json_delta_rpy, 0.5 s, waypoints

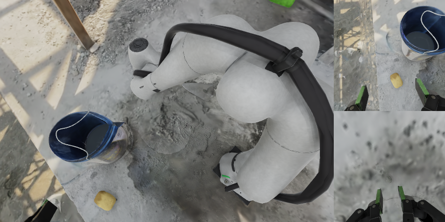R 571 -215 63, 0 0 -100, -48 -88 0, 34. L 350 307 403, 49 1 -87, 2 -100 0, 88. Camera 199 3 876, 25 -24 -94, -69 -73 0

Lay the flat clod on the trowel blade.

{"right": {"position": {"x": 3.5, "y": -0.6, "z": -36.6}, "rotation": {"roll": 0.0, "pitch": 0.0, "yaw": 2.3}, "grip": 0.38}}
